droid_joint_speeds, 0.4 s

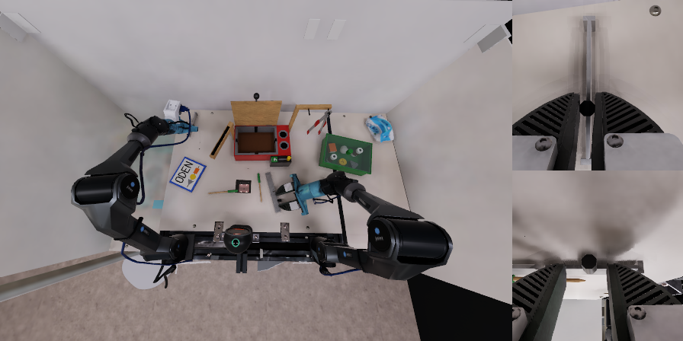R joints -4 98 -34 53 59 32, 182 -127 21, -16 69 -70, -97 -25 -2, 33. L joints 6 118 -81 -22 25 33, 523 306 38, 57 -9 -82, -16 -99 0, 12. Camera 115 -16 691, 28 -1 -96, 2 -100 1

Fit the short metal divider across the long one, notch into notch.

[-0.01, 0.01, 0.00, 0.01, 0.00, 0.00, 0.98, 0.00, 0.00, 0.00, 0.00, 0.00, 0.00, 0.99]
